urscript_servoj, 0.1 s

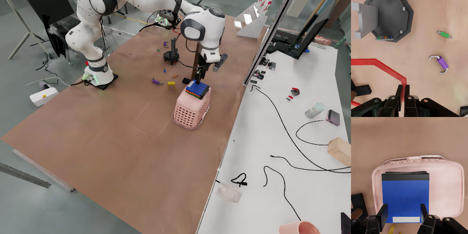R joints 6 32 0 -78 0 109 13, 707 -442 258, 0 0 -100, -10 -99 0, 56. L joints -40 15 -25 -107 16 105 26, 289 65 239, 2 28 -96, -99 12 2, 7. Camera 861 -1149 871, -22 54 -81, 89 44 6
servoj([0.1070, 0.5564, 0.0060, -1.3544, -0.0020, 1.9016, 0.2197]) # right
rq_move(92) # right
servoj([-0.6966, 0.2663, -0.4434, -1.8724, 0.2740, 1.8373, 0.4610]) # left
rq_move(234) # left

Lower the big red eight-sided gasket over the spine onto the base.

servoj([-0.7522, 0.3686, -0.4550, -1.7196, 0.3291, 1.7220, 0.4558]) # left
rq_move(255) # left
